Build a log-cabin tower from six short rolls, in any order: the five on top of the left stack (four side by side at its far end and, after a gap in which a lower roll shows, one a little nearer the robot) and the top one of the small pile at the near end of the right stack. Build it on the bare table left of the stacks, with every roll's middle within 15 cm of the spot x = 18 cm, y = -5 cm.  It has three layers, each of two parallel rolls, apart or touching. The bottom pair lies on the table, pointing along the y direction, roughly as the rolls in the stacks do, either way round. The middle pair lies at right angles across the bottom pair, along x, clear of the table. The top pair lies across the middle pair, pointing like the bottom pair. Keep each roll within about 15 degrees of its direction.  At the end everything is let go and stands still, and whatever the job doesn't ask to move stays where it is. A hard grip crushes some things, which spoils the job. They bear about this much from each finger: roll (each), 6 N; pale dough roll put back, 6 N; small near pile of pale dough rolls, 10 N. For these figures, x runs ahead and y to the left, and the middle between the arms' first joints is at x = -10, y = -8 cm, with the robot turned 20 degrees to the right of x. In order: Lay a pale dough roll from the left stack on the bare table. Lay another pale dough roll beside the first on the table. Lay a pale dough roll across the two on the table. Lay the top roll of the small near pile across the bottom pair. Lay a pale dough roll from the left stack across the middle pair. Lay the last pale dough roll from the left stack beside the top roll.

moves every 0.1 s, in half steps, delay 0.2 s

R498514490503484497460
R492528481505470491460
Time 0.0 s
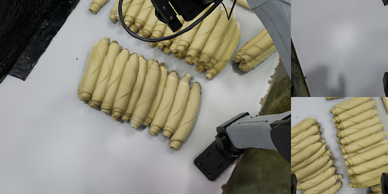C573 R509626339470589536572496570098 L409627244470590533574500568098

R490540471507456488472
R488538467509448489492
R483534463510444490495
R481532464510442490500
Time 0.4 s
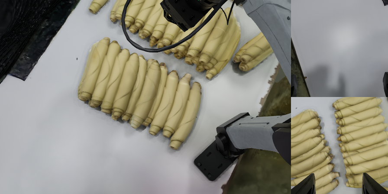C573 R509632337472590533563492577053 L409627244470590533574500568098

R479534462510440490500
R482536462510440490500
R482536462510440490500
R483536461510440490500
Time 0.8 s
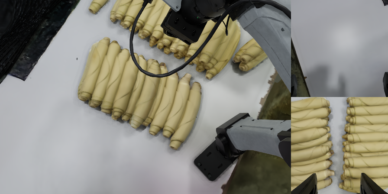C573 R507638333470591529540485590051 L409627244470590533574500568098

R480536461509440489500
R483538461509440489500
R483538461509440489500
R486540460509440489500
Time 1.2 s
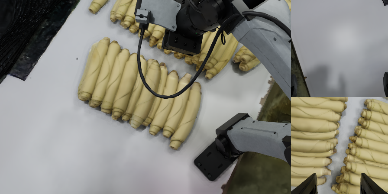C573 R506645328469592524513479597051 L409627244470590533574500568098

R486540460509442489500
R487540461507442488500
R487540461507442488500
R491542464507442488500
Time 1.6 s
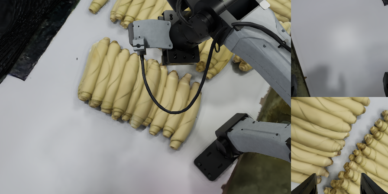C573 R503651324470593519485475596051 L409627244470590533574500568098

R492544465507442488500
R494546467509444486500
R494546467509444486500
R492546468509444486500
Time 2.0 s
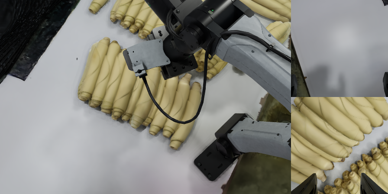C573 R501658319471595515458474587051 L409627244470590533574500568098

R496548471508444484500
R496550473508444484500
R497554475508444481500
R499556476508444481500
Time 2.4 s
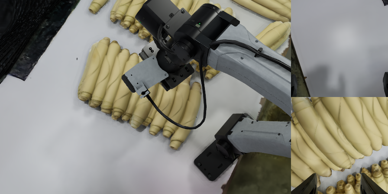C573 R499664315472595512435473571051 L409627244470590533574500568098

R500556477507446482500
R502552481507450482500
R503542484504458485500
R503536487503468487500
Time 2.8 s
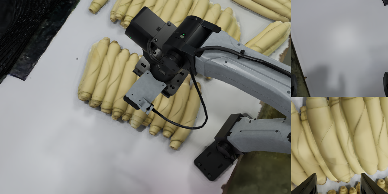C573 R498672313477597509417475550051 L409627244470590533574500568098

R507532488502476488500
R509532486499482489500
R511530486499484489500
R511530486499484489500
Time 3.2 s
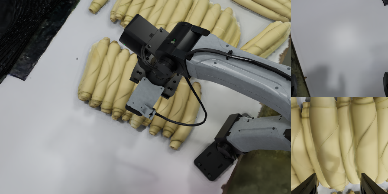C573 R496676313478597510410476537051 L409627244470590533574500568098

R511530486499486489500
R513528484496488489500
R513522484496490489500
R514516486495492491500
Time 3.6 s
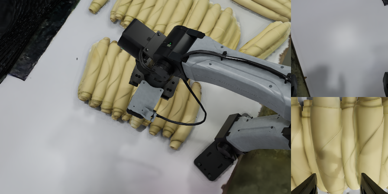C573 R495679313479597510408477531051 L409627244470590533574500568098

R515514484495494491500
R515514484495496491500
R515514484495496491500
R517512485495496491500
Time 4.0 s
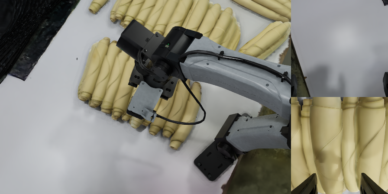C573 R495680313479597510407477529051 L409627244470590533574500568098

R514508489496498492500
R512504492
R507502495
R504502498
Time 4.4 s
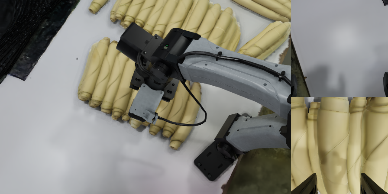C573 R496681311481598508406480528051 L409627244470590533574500568098

hold
hold
hold
hold
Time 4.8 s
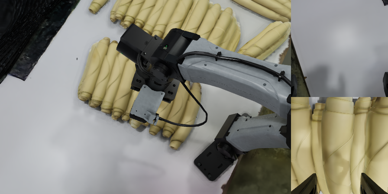C573 R497682311483598507406482528051 L409627244470590533574500568098

R500506500
R500512500
R498518499
R493516502502498504500
R491516505503498505500
R489512507502498507500
R487506507502498507500
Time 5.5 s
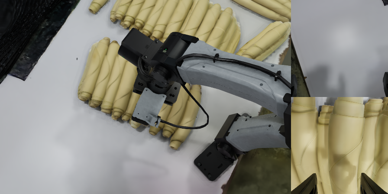C573 R499685310485599506405484528051 L409627244470590533574500568098

R487502507502500507500
R487498507502500507500
R491498505503500505500
R491498505
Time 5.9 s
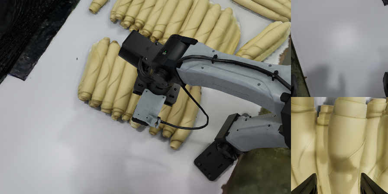C573 R498686310484599506405483527051 L409627244470590533574500568098

R491498505
R492496504
R495496503
R496498502
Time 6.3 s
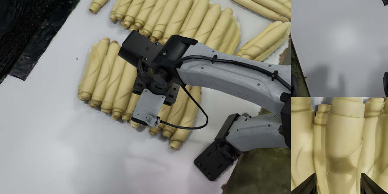C573 R498686310483598507405482527051 L409627244470590533574500568098

hold
hold
R498504499
R497510500
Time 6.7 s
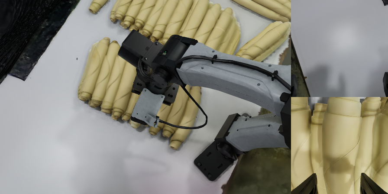C573 R497686311482598508406481527051 L409627244470590533574500568098

R497516500
R497520500
R496522502
R496516502
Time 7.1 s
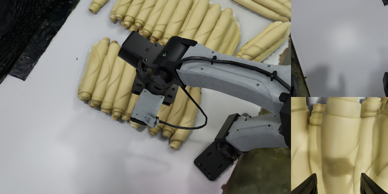C573 R497687311482598508406480527051 L409627244470590533574500568098

R497510503
R499506502
R500504500
R501506498
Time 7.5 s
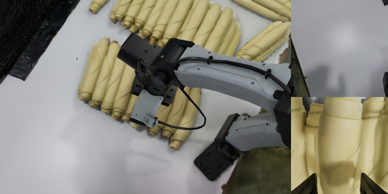C573 R496689311481598508406480526051 L409627244470590533574500568098

R503506500
R503504500
hold
hold
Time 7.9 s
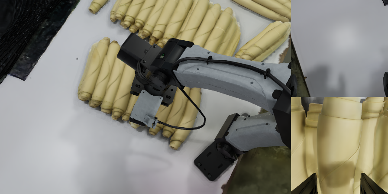C573 R496689311482598508406480526051 L409627244470590533574500568098

hold
R501502498498500499489
R501500498498500499489
R501500498500500500494
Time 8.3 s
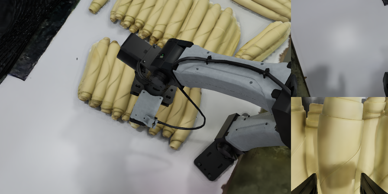C573 R496689311482598508406480526048 L409627244470590533574500568098

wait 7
R503476500
R503450500
R503422500498504499500
R496400502
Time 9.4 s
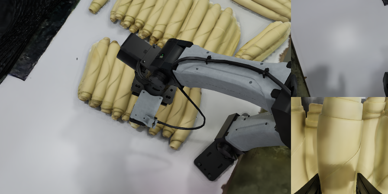C573 R497689311483598507405481526042 L409627244470590533574500568098

R492418507503504505500
R497450503
R501478498
R497484503
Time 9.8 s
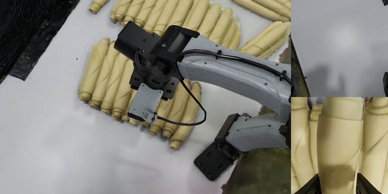C573 R496679311483598507406482528042 L409627244470590533574500568098

R492482507
R488482508503500505500
R488482508505502507500
R488484508503500505500
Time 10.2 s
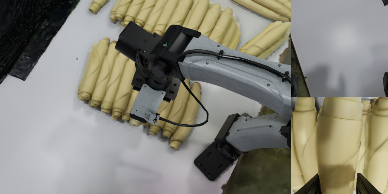C573 R498678310485599506405484528042 L409627244470590533574500568098

R493490505
R495494503
hold
hold
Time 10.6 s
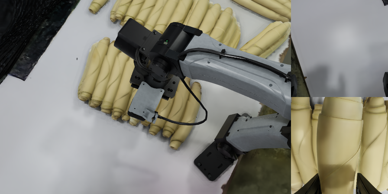C573 R497676311483598507406482529042 L409627244470590533574500568098

hold
R492474494502502501500
R486448486499504502500
R468446466499506502500
R461458450498508499500
R462486433497510495500
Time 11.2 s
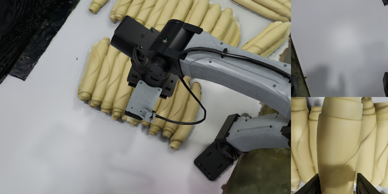C573 R494671310481598509406479528042 L409627244470590533574500568098

R464502430495514491500
R469510431496518492500
R469510431498520493500
R476510429499520494500
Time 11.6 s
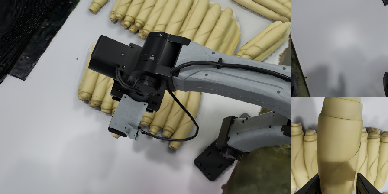C573 R486666299480598508406478527042 L409627244470590533574500568098

R480512427500520497500
R480522427500520497500
R478528428500520497500
R470538432500520497500
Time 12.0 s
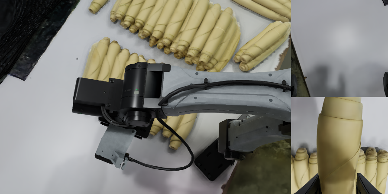C573 R482666285481598507407480530042 L409627244470590533574500568098

R465542435501520498500
R458546438502518501500
R455548438502518504500
R453552441501518506500
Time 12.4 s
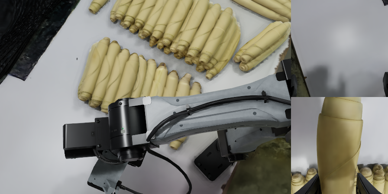C573 R480671272485599508407483534042 L409627244470590533574500568098

R451556442501516506500
R461540463501514506500
R466544472501512506500
R472546480501512506500
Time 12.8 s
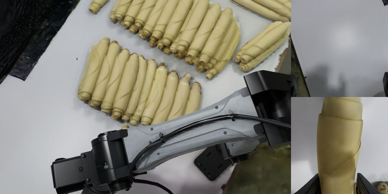C573 R475679262486599509409484538042 L409627244470590533574500568098

R475552480502510504500
R484548485502506501500
R494548495502506501500
R499548502
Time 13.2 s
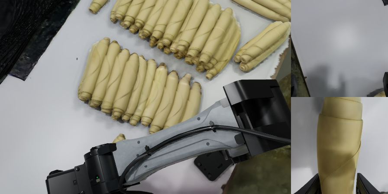C573 R471683259484598509411482542042 L409627244470590533574500568098

R503550503
R503546503
R500544503
R503544503
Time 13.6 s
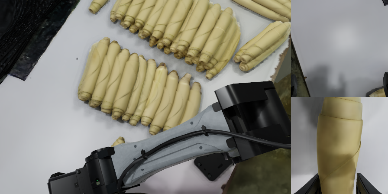C573 R471687258483598509412481543042 L409627244470590533574500568098

R503544503
R505544504504502495500
R505536504504502495500
R505532504
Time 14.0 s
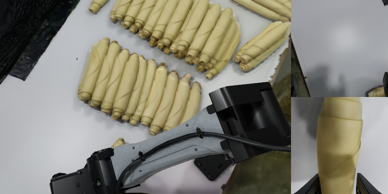C573 R470690258483598509412481544042 L409627244470590533574500568098

R506528505
R507526503
R509526505
R509526505504502495500
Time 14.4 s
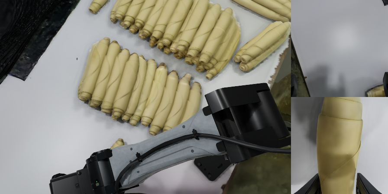C573 R470691258483598508412481544042 L409627244470590533574500568098

R509524505
R504514501
R500504500
hold
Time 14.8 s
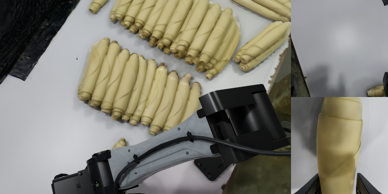C573 R471694259485598510412482544042 L409627244470590533574500568098

hold
hold
hold
R502500501500500500510
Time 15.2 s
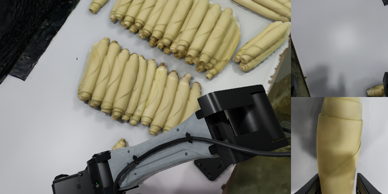C573 R471694258484598510412482544042 L409627244470590533574500568098

R502500501500500500510
R502500501500500500507
hold
hold
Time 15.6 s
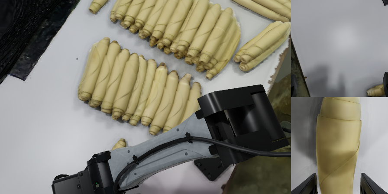C573 R470694258484598510412481544051 L409627244470590533574500568098

hold
R504476498
R508452496
R511426496500498500500
R508402493499494504500
R504404514498494506500
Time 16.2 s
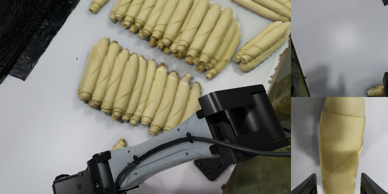C573 R472693259486598511412482544052 L409627244470590533574500568098

R510418539500492503500
R510442564503490500493
R505454579501488498493
R501460581500486500495
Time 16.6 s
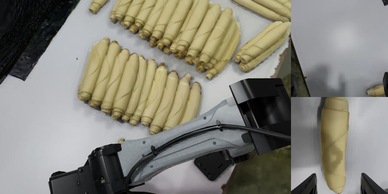C573 R472681260482598510412479542050 L409627244470590533574500568098

R498462578499482502500
R498464573497480503500
R497466570497480503500
R500466570496478505500
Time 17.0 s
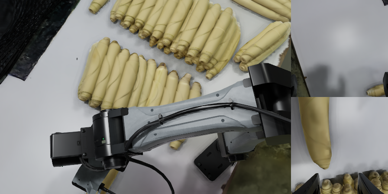C573 R472677275483598512411479541045 L409627244470590533574500568098

R500466570496478505500
R502464571496478505500
R503466569497478507500
R510468567497478507500
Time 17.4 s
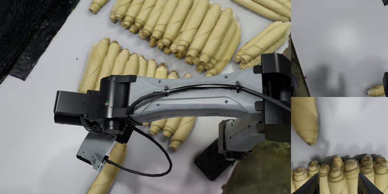C573 R473675289483598512409480537045 L409627244470590533574500568098

R517470565497478507500
R524474563497478507500
R530478561498478506500
R523482535496480505500
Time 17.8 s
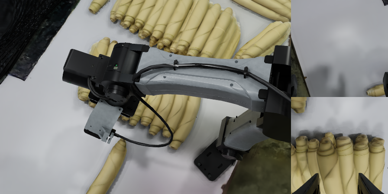C573 R476673302481598511408478532045 L409627244470590533574500568098

R525492526496482505500
R526502521495482503500
R528506523495484503500
R518500519496488505500
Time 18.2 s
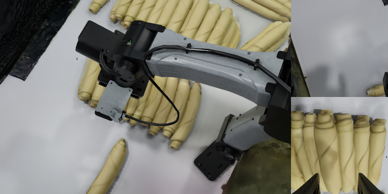C573 R480672311479597511406477527045 L409627244470590533574500568098

R505504509498488506500
R500508503497490507500
R502512501495490506500
R500510503497492507500
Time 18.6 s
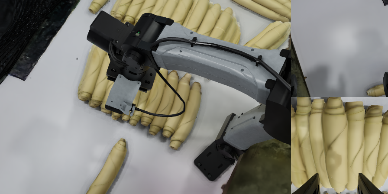C573 R483674314480598510405478524045 L409627244470590533574500568098

R497508503497494507500
R497510500498494506500
R497510503498494506500
R499508502498494506500
